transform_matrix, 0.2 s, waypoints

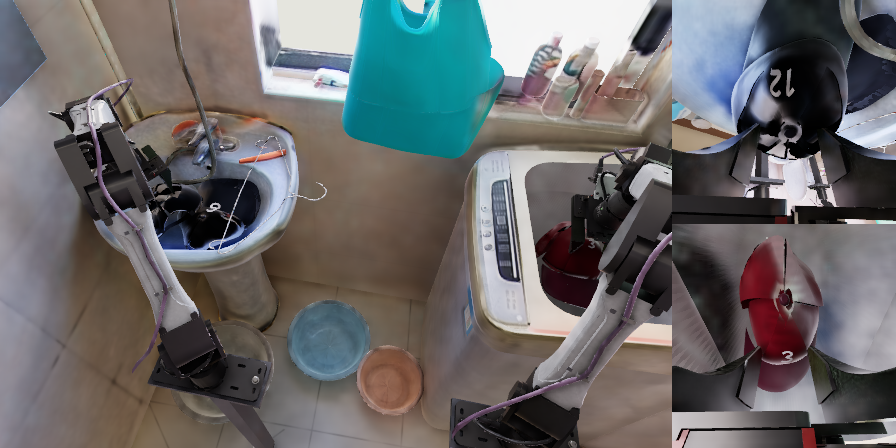R 394 -431 523, 28 -3 -96, -1 -100 3, 61. L 352 536 519, 12 -8 -99, 76 -64 14, 75. Camera -200 -7 1288, 58 12 -80, 19 -98 0
right matrix: 0.961 -0.008 0.277 0.394 0.002 -0.999 -0.034 -0.431 0.277 0.033 -0.960 0.523; gripper: 0.061
left matrix: 0.644 0.755 0.123 0.352 0.765 -0.640 -0.078 0.536 0.020 0.144 -0.989 0.519; gripper: 0.075

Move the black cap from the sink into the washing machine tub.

right matrix: 0.960 0.001 0.279 0.398 0.013 -0.999 -0.044 -0.435 0.279 0.046 -0.959 0.474; gripper: 0.021
left matrix: 0.643 0.752 0.147 0.365 0.764 -0.642 -0.061 0.540 0.048 0.151 -0.987 0.494; gripper: 0.076
